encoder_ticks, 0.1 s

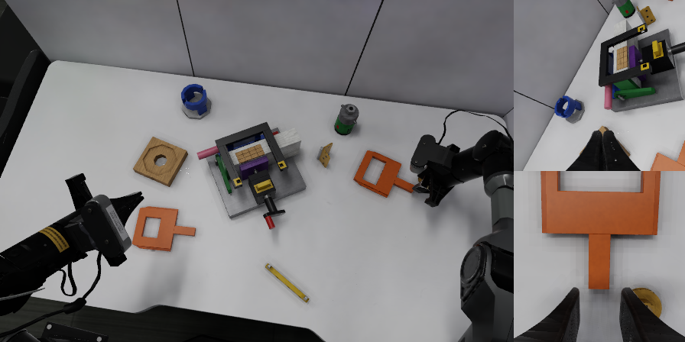R joints -11 134 -105 15 65 -90, 469 -357 51, 8 24 -97, 94 -33 0, 27. L joints -23 50 -36 -13 22 60, 264 180 276, 74 -39 -55, -67 -47 -57, 0. Camera 101 -46 870, 38 6 -92, 16 -99 0
1923,3569,850,2216,2787,1024,27,1790,2616,1642,1897,2301,2726,0

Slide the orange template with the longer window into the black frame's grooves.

1931,3580,872,2219,2749,1021,26,1790,2616,1642,1897,2301,2726,0
